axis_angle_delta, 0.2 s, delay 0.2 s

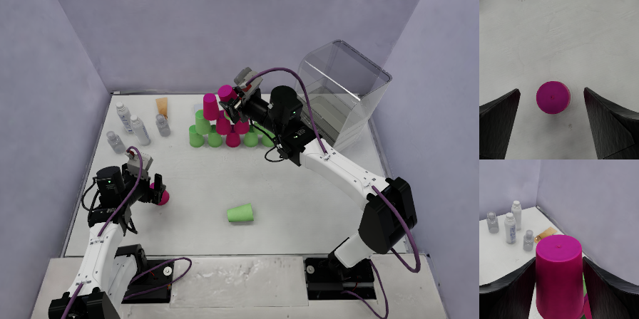R 392 28 370, 65 76 3, 73 -64 24, 49. L 259 278 113, 81 -31 -50, -36 -93 0, 74. Camera -168 1 946, 53 -1 -85, -1 -100 0

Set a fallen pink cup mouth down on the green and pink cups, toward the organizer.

right position: 2.5 -4.3 5.0; rotation: 0.92 -0.26 -0.29 23.1; gripper: 0.7
left position: 0.0 0.0 0.0; rotation: 0.65 -0.76 0.06 0.1; gripper: 7.4
